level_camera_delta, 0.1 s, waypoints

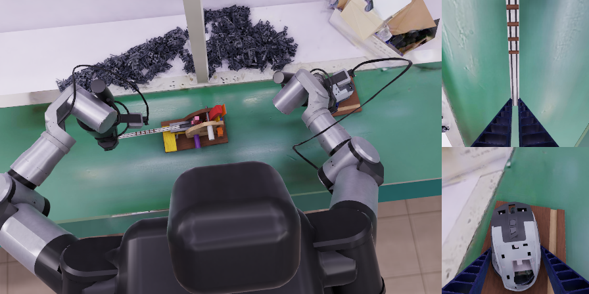R 377 1132 412, 65 71 28, 39 1 -92, 75. L -337 1076 248, -3 100 -2, 18 -1 -98, 11. Camera 1159, 0 98 20, 100 0 0

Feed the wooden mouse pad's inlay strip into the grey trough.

R500500500499499500514 L530498509501501500489
